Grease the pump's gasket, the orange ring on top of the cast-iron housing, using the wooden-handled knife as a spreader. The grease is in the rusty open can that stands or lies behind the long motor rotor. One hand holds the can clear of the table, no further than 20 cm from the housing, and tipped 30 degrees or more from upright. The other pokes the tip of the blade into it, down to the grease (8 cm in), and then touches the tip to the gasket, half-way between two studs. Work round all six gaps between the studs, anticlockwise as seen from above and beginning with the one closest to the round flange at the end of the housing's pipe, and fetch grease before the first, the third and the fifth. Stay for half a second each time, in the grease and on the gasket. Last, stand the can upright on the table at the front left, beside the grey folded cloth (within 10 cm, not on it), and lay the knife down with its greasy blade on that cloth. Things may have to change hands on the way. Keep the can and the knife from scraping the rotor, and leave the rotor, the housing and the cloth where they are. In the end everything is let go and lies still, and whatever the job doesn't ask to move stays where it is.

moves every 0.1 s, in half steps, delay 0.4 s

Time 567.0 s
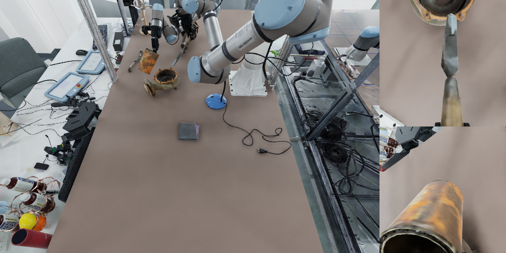C555 R430708559488563423506577563017 L493675561518598511441502581030

R502504500 L388434548
L404470521
L432490506
L458498500
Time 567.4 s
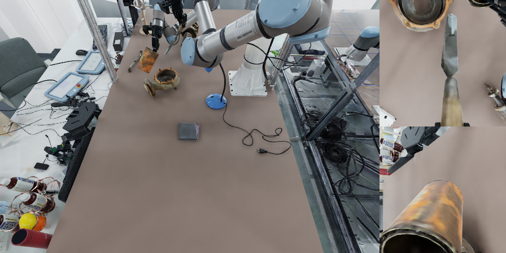C555 R430708560487561422507579561017 L478660571520597511441502581030

L476498498
L486496499
L492496501
L494494501
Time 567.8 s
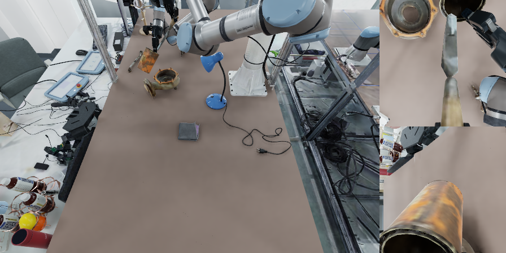C555 R430708560487561422507579561017 L468657574520597511441503581030

L496494502
L498494502
hold
hold
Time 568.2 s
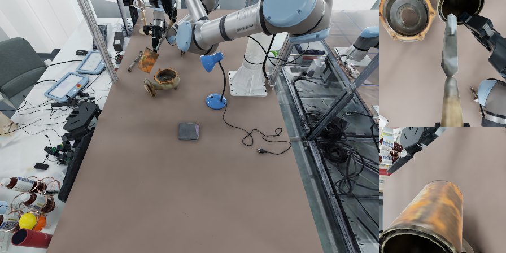C555 R430708560487561422507579561017 L467657574520597512441503581030

hold
hold
hold
L489516491
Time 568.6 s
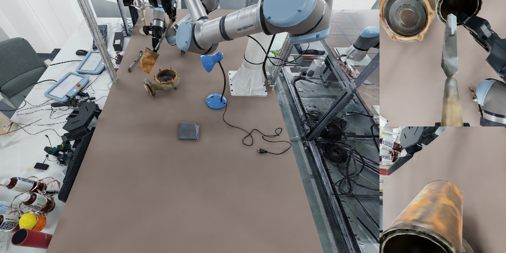C555 R430708560487561422507579561017 L466656574520597512441502581030

L476530482
L455556466
L435580452
L429588446
L427592445
L437578452
L448564459
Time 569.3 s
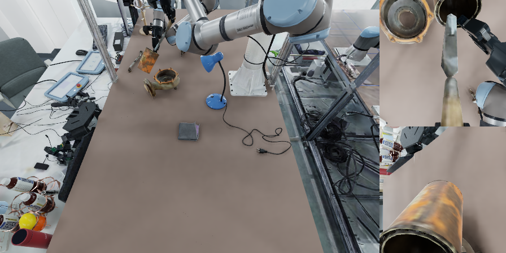C555 R430708560487561422507579561017 L463660572520597512441502581030

L465544471
L478528480
L487518487
L493512491
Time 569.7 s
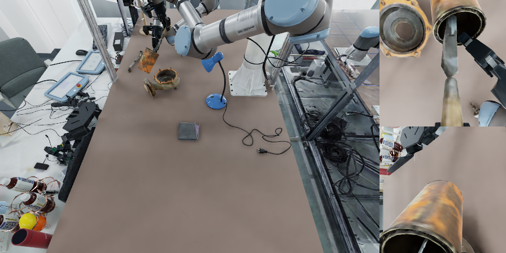C555 R430708560487561422507579561017 L455670567520597512441502581030

L495508494
L497506494
L498506496
L498504496
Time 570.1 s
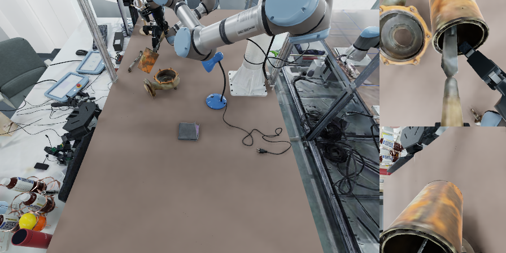C555 R430708560487561422507579561017 L453672565520597512441502581030

L498504496
L498504496
L498502496
hold
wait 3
